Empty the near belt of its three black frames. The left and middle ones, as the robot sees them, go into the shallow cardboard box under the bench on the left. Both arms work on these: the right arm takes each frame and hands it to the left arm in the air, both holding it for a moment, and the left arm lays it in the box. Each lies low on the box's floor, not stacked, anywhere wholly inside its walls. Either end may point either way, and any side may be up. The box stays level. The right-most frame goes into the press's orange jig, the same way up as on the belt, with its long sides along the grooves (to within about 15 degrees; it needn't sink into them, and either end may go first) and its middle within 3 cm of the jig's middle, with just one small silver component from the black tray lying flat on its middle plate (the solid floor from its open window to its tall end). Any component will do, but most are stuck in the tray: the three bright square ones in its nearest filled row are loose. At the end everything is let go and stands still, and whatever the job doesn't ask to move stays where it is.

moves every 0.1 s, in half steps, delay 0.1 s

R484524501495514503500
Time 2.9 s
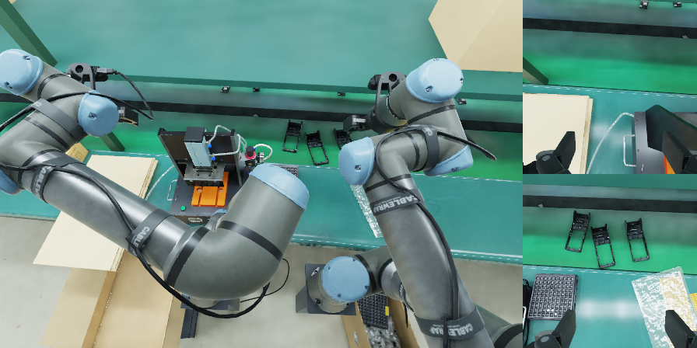C558 R573641374501590544600501497088 L396637381502588547600499496088

R467546500488528508500
R441584500478552514500
R428604499473564517500
R416622499470574520500
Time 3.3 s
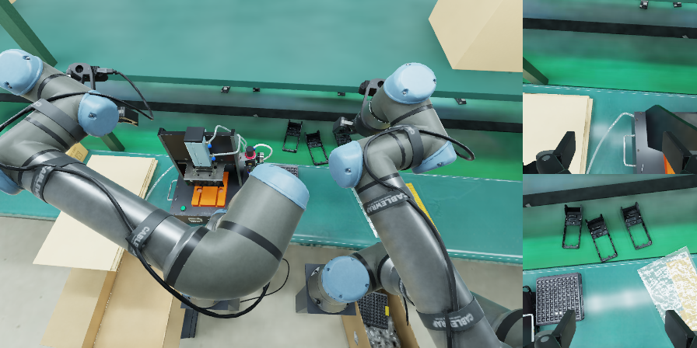C558 R566651374504593536597506476088 L396637381502588547600499496088

R413622499470574520500
R411622498470574520500
R410622501470574520500
R409624499473574520500
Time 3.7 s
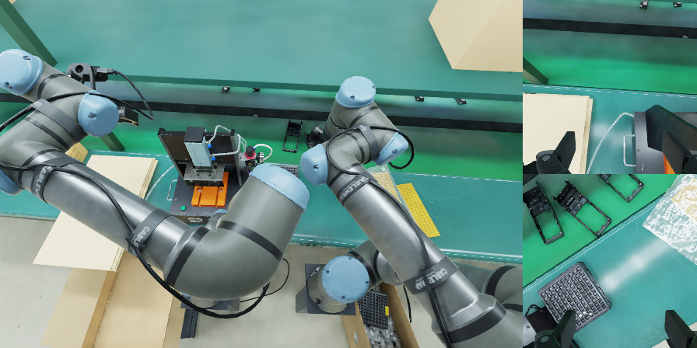C558 R551673373504599516574508434088 L396637381502588547600499496088

R405624500473576520500
R399622499478572521473
R395622499483570521473
R395620499490564518460
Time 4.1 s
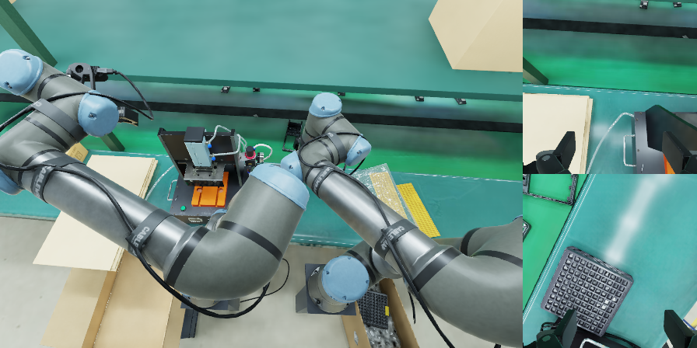C558 R533695373494600500536502407078 L396637381502588547600499496088

R395618499494562516460
R416606499496546512460
R440594499498532508472
R467580500499516506487
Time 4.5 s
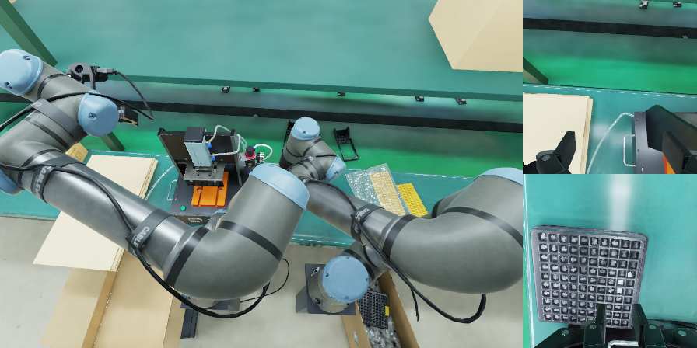C558 R516715373484599500501500400025 L396637381502588547600499496088

R477572501499508503500
R490542499
R494518499
hold
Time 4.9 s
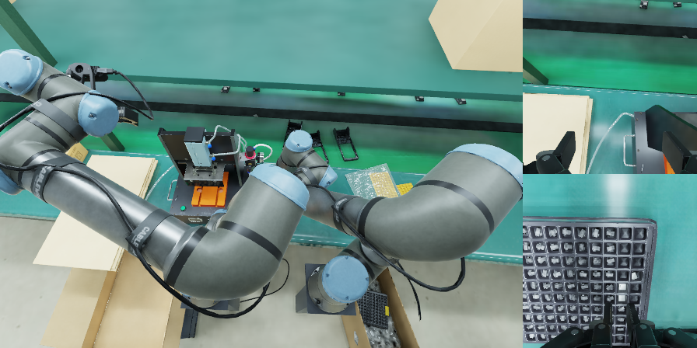C558 R512726373483598500496500400017 L396637381502588547600499496088

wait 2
R500502500
R502504499
R502506499
R501506497
R502504499
R502504499
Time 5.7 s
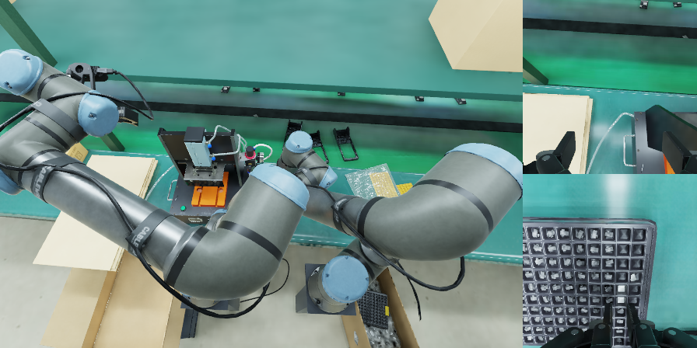C558 R512727373483598500496500400017 L396637381502588547600499496088

R502504499
R502506499
R502504499500498500500
R502504499
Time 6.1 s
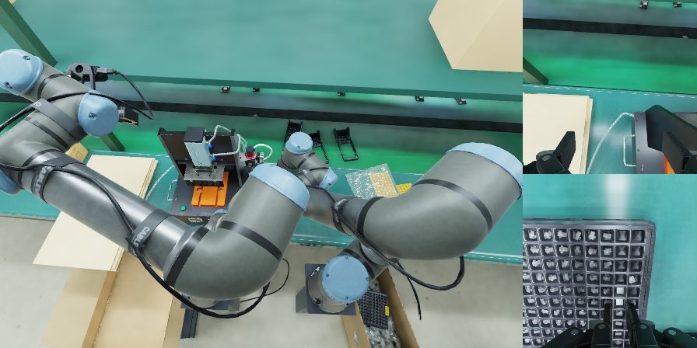C558 R513728372483598500496500400017 L396637381502588547600499496088

R502504499
R502504499
R500504500
R500504500
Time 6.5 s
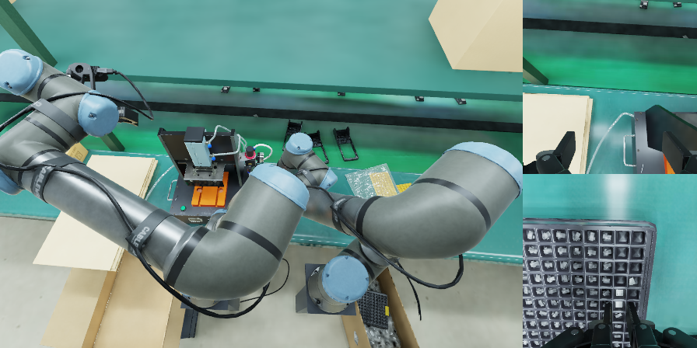C558 R513728372483599500497500400017 L396637381502588547600499496088

R500506500
R500506500
R500506500
R500504500
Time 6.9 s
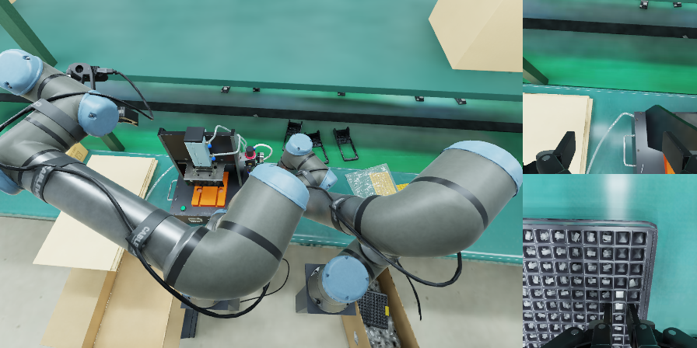C558 R513729372483599500497500400017 L396637381502588547600499496088

R500504500
R500504500
R500506500
R500506500
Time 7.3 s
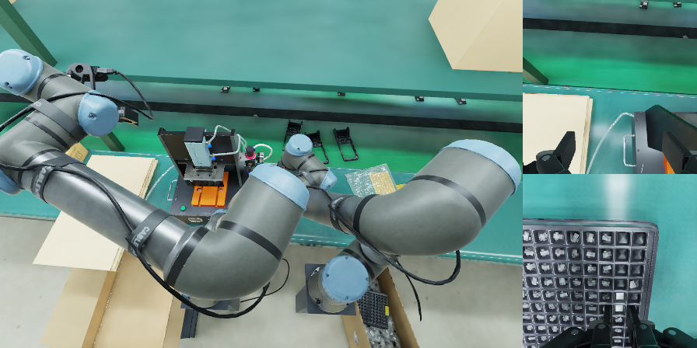C558 R513730372483599500497500400017 L396637381502588547600499496088

R500506500
R500500500
hold
R500498500
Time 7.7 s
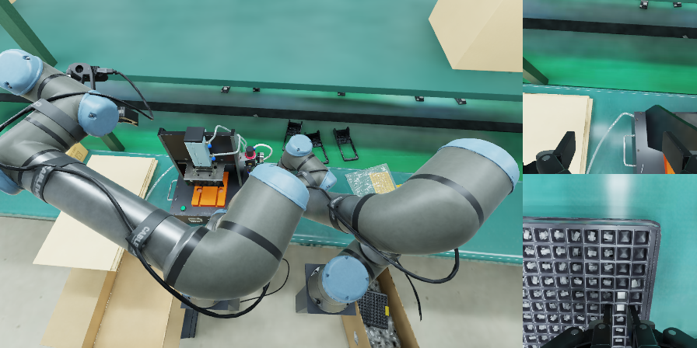C558 R512730372482598500497500400017 L396637381502588547600499496088

hold
R500500500500500500483
R500500500501500502483
R500500500501500502485
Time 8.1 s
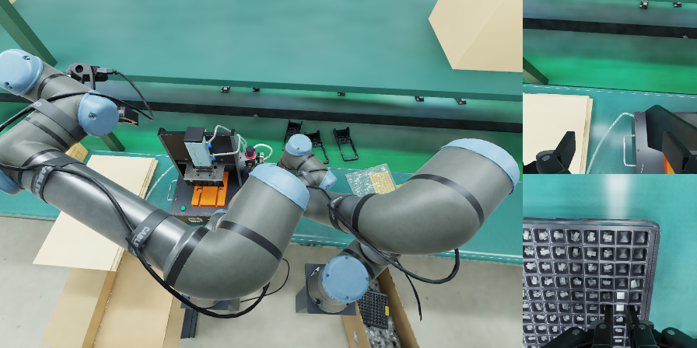C558 R512730372483598500497500400011 L396637381502588547600499496088

R500500500500500500495
R500500500500500500495
R500500500500500500495
R508478502
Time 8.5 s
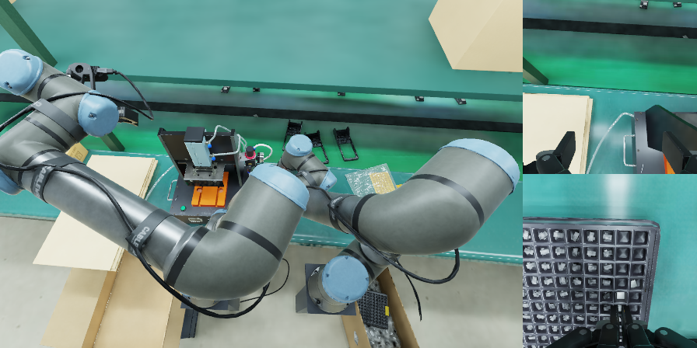C558 R512730372482598500497500400006 L396637381502588547600499496088

R518454502499498498495
R551448517501484494495
R578462528503472491495
R614484543506456487495
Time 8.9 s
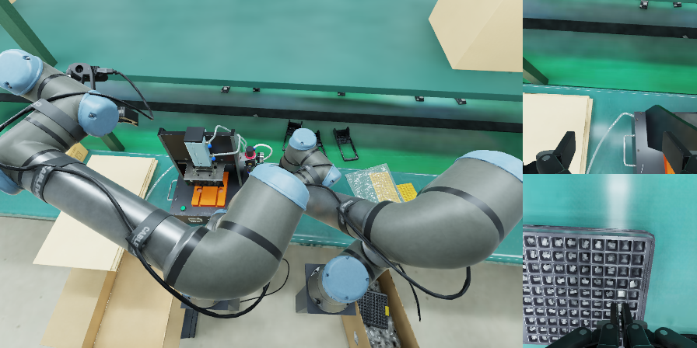C558 R518724374484599500502500400006 L396637381502588547600499496088

R630492549505452485495
R640500557505444485495
R639502560503444486495
R633504566504436488495
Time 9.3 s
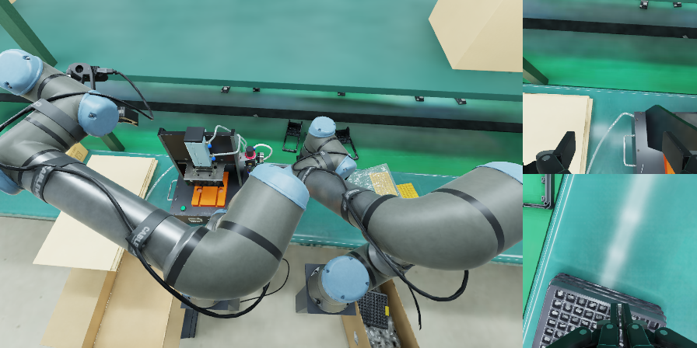C558 R541723382493600499533501406006 L396637381502588547600499496088

R630504573503434491495
R623508580503428493495
R619508585502426496495
R613510589501424497495
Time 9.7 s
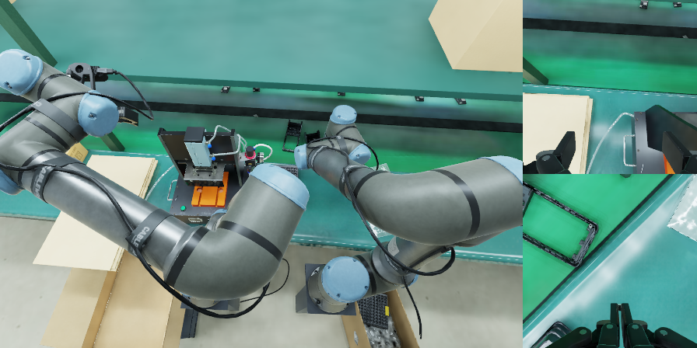C558 R564724396499600500569500428006 L396637381502588547600499496088

R608510590500424500495
R606510591500424500495
R605510589500424500495
R602512598500426500495
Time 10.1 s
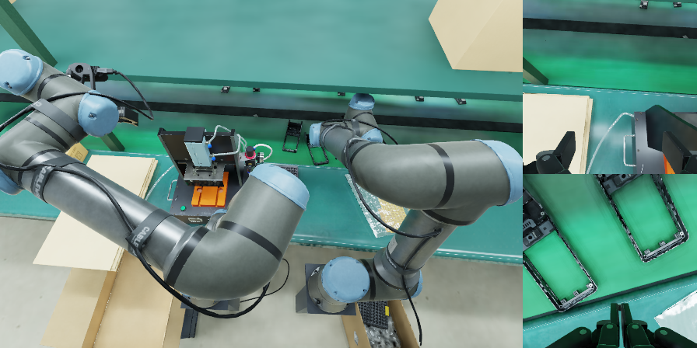C558 R583725412500600500595500468006 L396637381502588547600499496088

R596514604500428500495
R569516617500446500495
R544514624500462500495
R514514606500484500495
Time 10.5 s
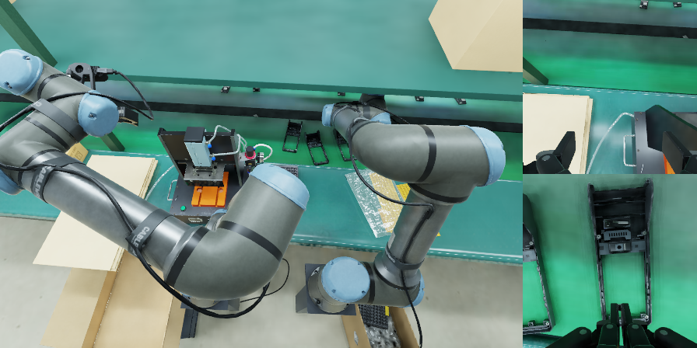C558 R598728432500600500600500508006 L396637381502588547600499496088

R504510583500492500495
R497506540
R499502520
hold
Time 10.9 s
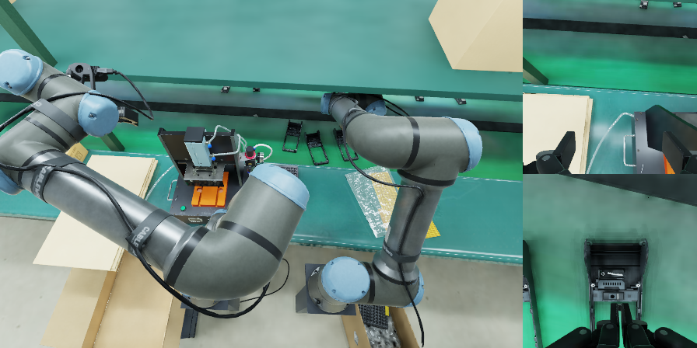C558 R599729445500600500599500513006 L396637381502588547600499496088

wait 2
R494522509
R488544518
R488554518
R493544512
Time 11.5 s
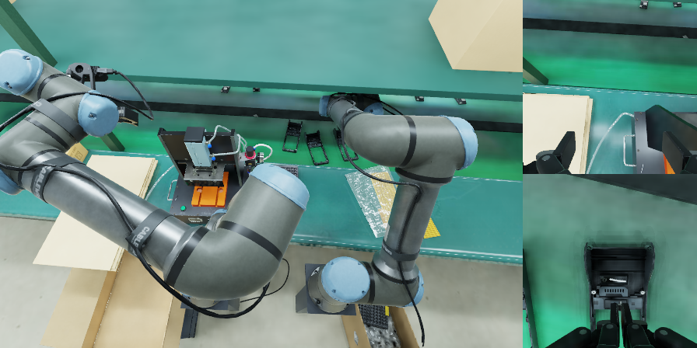C558 R598734446500600500599500513006 L396637381502588547600499496088

R499524506
R498514501
R498502501499500498514
R498500501500500500512
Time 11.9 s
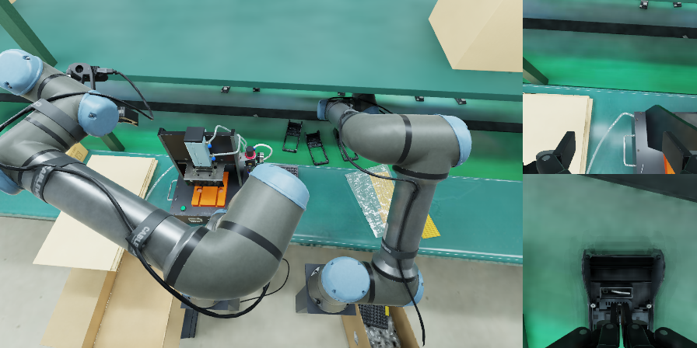C558 R597738447500600500599500513006 L396637381502588547600499496088

R500500500500500500512
hold
R502476492
R500452486
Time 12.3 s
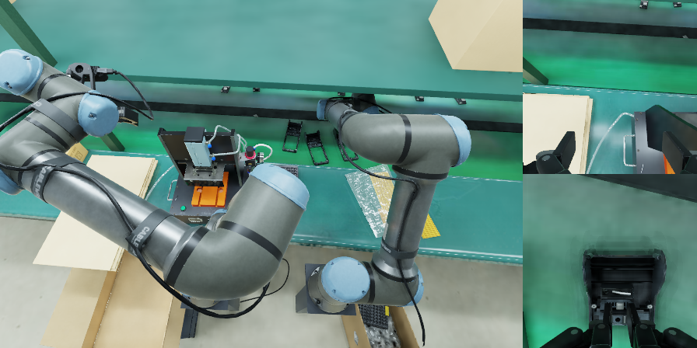C558 R597738447500600500599500513018 L396637381502588547600499496088

R467438483500508500517
R437442488500514500517
R392464499500522500532
R373480506500524500519
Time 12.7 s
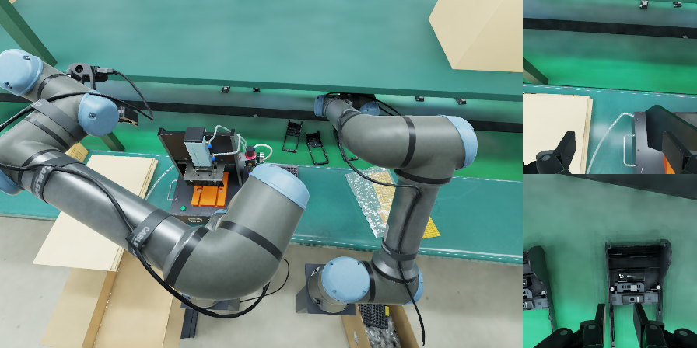C558 R590729445500600500600500507034 L396637381502588547600499496088

R357494511500528500531
R357494511500528500519
R358496513500528500531
R358496513501526502518
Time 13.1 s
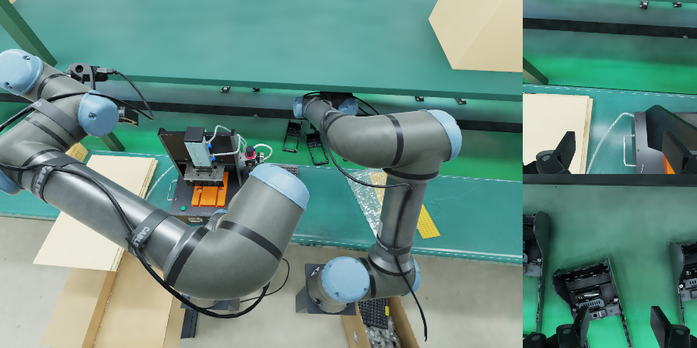C558 R566728446500600499600500491066 L396637381502588547600499496088

R363498517501520502520
R368502517500514500507
R397504517500508500505
R420504513
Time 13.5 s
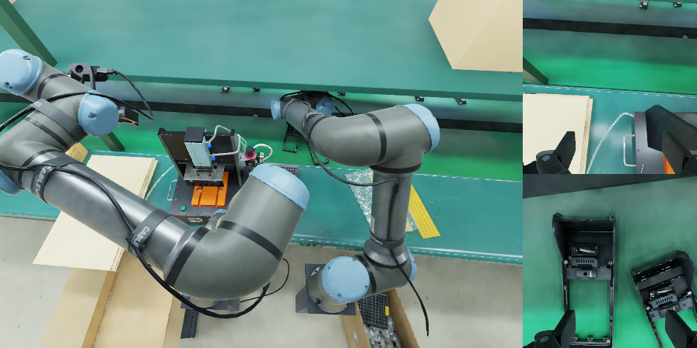C558 R542728449500600500598500479088 L396637381502588547600499496088

R462504508
R480500506
hold
hold
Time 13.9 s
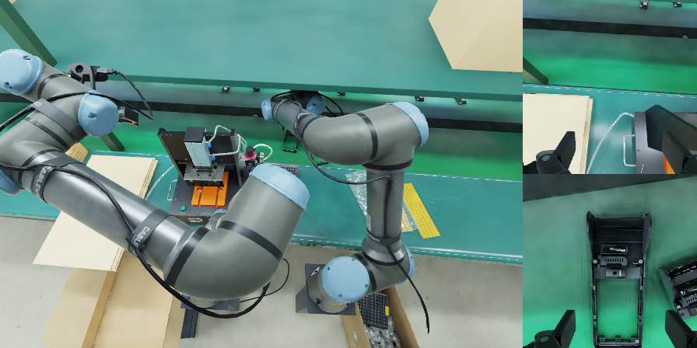C558 R535728451500600500597500478088 L396637381502588547600499496088

R506516527
R513530553
R516548568
R516552561
R509554544
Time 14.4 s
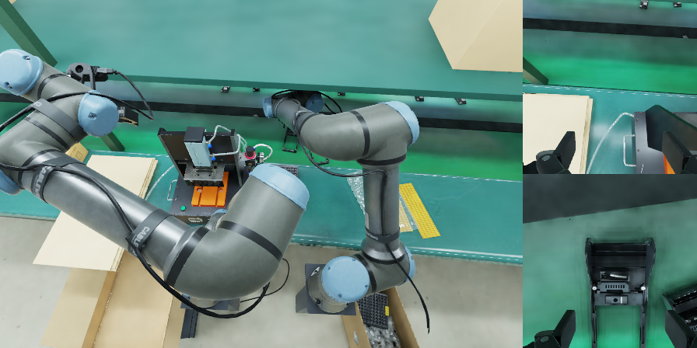C558 R536734459500600500597500478088 L396637381502588547600499496088

R509552532
R504534514
R503516508
R501500502500500500460
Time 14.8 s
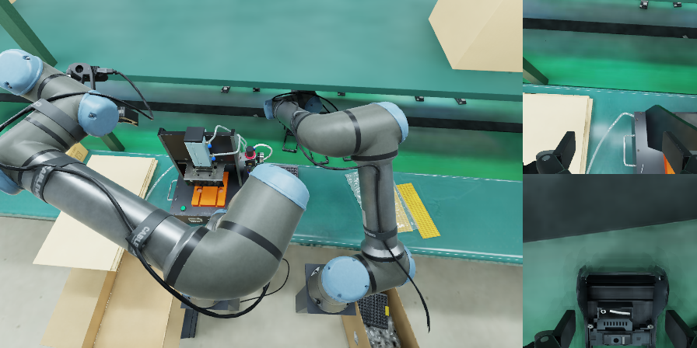C558 R538742464500600499597500478088 L396637381502588547600499496088

R500500500500500500460
R500500500500500500460
R500500500500500500470
R500500500500500500470
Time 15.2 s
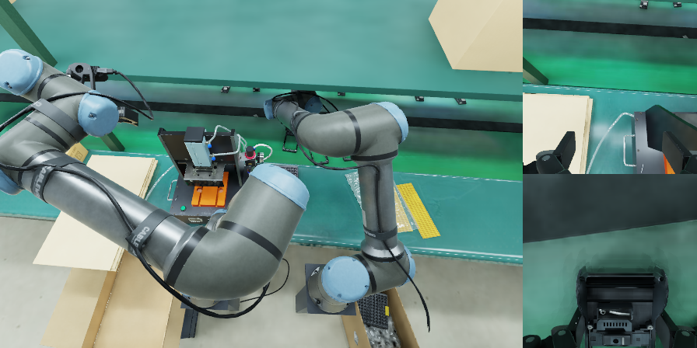C558 R538742464500600499597500478070 L396637381502588547600499496088

R500500500500500500471
R497474485
R495448470
R507426441
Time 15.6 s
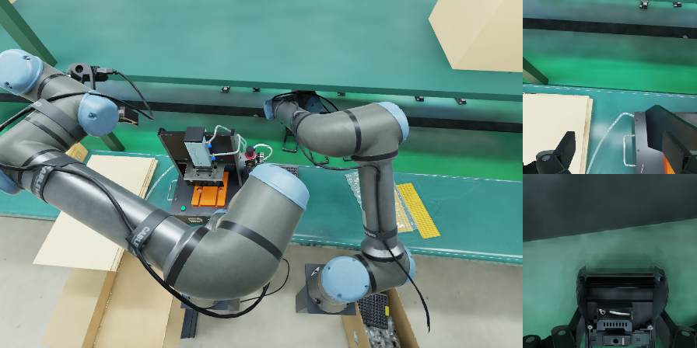C558 R537740463500600499597500478070 L396637381502588547600499496088

R521426422
R552444393
R573460377
R580472362
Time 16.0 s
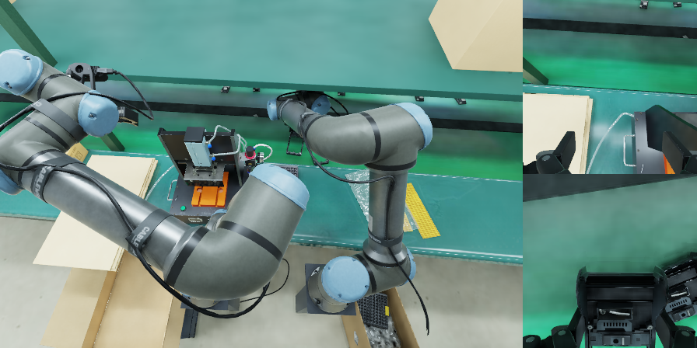C558 R543729447500600499597500478070 L396637381502588547600499496088

R571472359502504499490
R552474352502512499490
R537474347502518499490
R518474343501522502490
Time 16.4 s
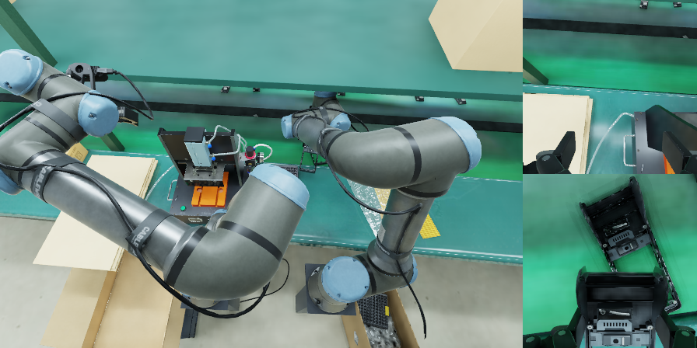C558 R554725421500600499596499474070 L396637381502588547600499496088

R506472344501524502490
R493450352501528502490 L509490496500508500500
R486430361502532499490 L520478494498516501500
R475394392500534500490 L537460488498530501500
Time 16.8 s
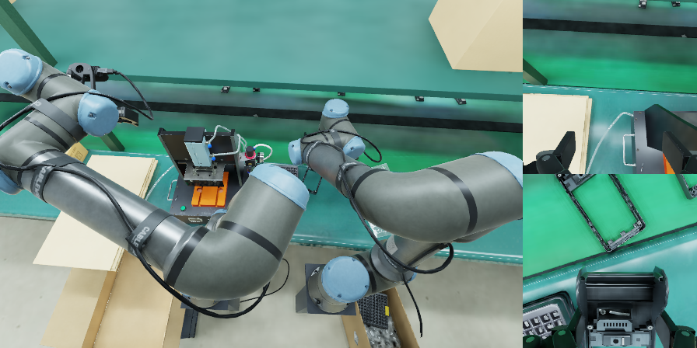C558 R556718394500600499591500459070 L397636381504588547600499494088

R469374415500536500490 L546452487497538502500
R462352453500534500490 L560444483497546502500
R457346471502534499490 L565442482497550502500
R456342483502532499490 L570446479498554501500
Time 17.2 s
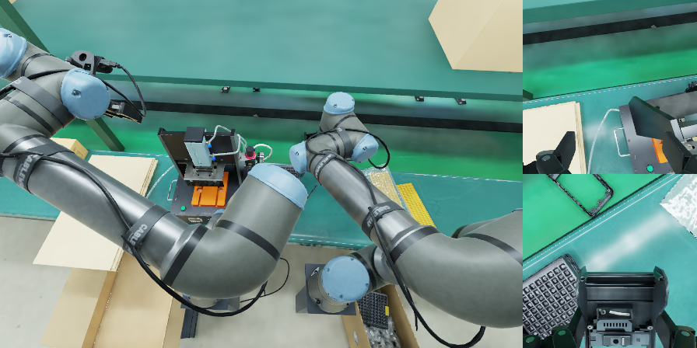C558 R550696379500600499580499440070 L406628378514589543596500470088

R458344482501532502490 L571452480498554501500
R458342482501532502490 L573458481498554501500
R456344483501532502490 L575462483498554504500
R440348484500534500490 L577470483499554503500
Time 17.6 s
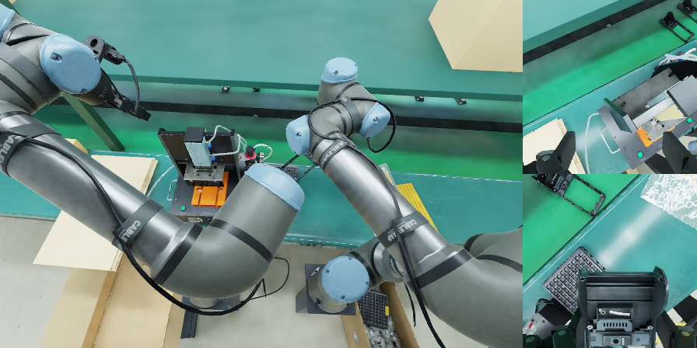C558 R542668376500600500566500425070 L419619375526590535580500440088

R431354485500536500490 L580474484499554503500
R408368486500538500490 L582480483500554500500
R394382487500540500490 L580484484498554501500
R373404492500540500490 L583492484500552500500
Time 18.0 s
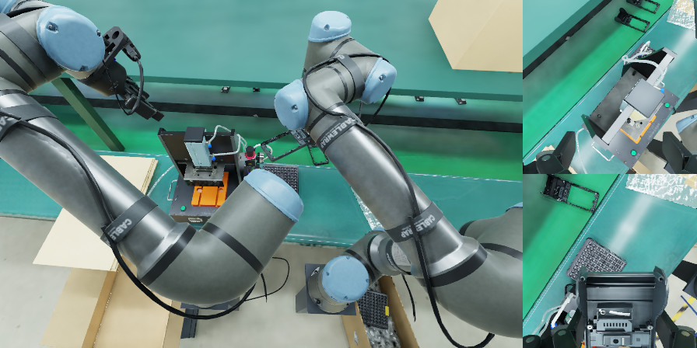C558 R528642374500600500547500412070 L433615372535591524556500417088

R363418494500540500490 L584496486500552500500
R355444496500536500490 L577498486500548500500
R353460497500534500490 L566498488500544500500
R380480499500526500490 L548500490500532500500
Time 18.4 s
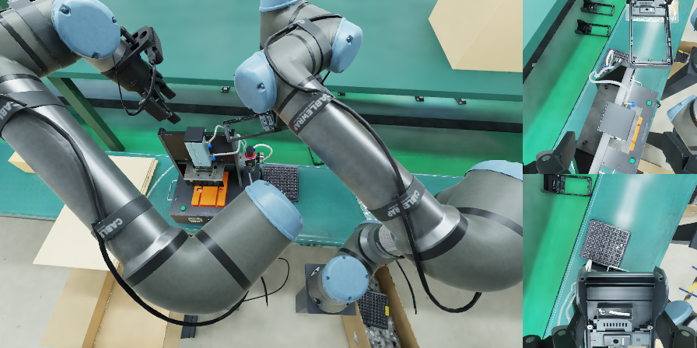C558 R504628373500600500525500403070 L447614369541591512527500404088

R405486500502520499490 L539500494500526500500
R452496500502510499490 L521500496500512500500
R478498500 L511498498500506500500
hold
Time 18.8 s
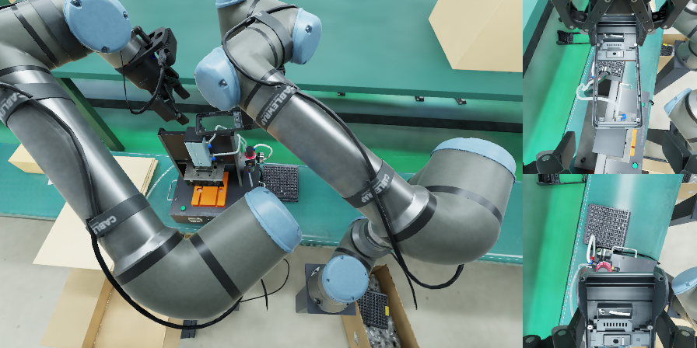C558 R488626373500600500513500401070 L454614368542591506513500401088

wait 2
L513516501
L528532503
L541548504
L544550505
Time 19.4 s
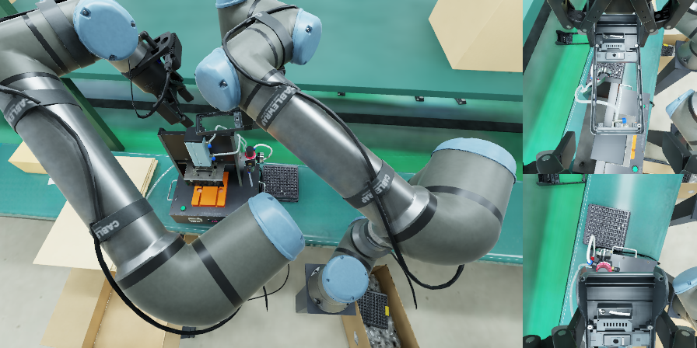C558 R488626372500600500513500401070 L456617368542591506513500401088

L535548503
L528540503
L513522501
L506510501
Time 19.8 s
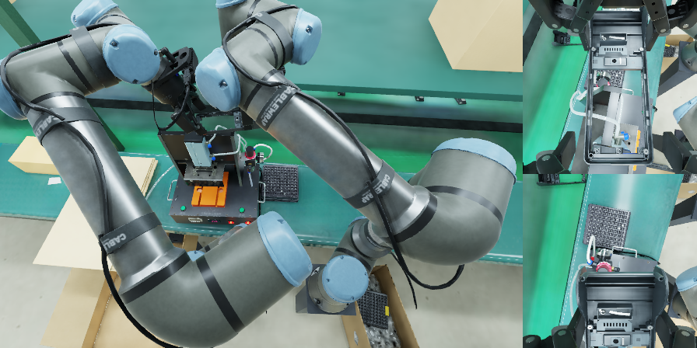C558 R488626372500600500513500401070 L462625369542591506513500401088

L500502500500500500460
L500502500500500500460
L500502500500500500460
L500502500500500500470
